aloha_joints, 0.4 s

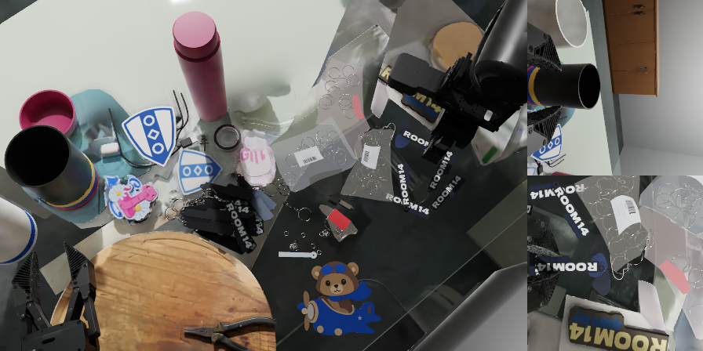R joints -2 -56 25 -101 -51 73 -1, 258 -405 42, 1 0 -100, 40 -92 1, 19. L joints 21 18 -3 -103 12 -1 -13, 460 196 192, 91 -34 -24, -35 -94 1, 42. Camera 183 33 976, 22 -17 -96, -61 -79 0
[0.371, 0.318, -0.055, -1.799, 0.216, -0.015, -0.224, 0.45, -0.034, -0.983, 0.430, -1.760, -0.898, 1.268, -0.014, 0.20]

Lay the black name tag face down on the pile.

[0.372, 0.330, -0.058, -1.795, 0.225, -0.032, -0.260, 0.44, 0.000, -1.035, 0.413, -1.804, -0.912, 1.215, 0.038, 0.07]
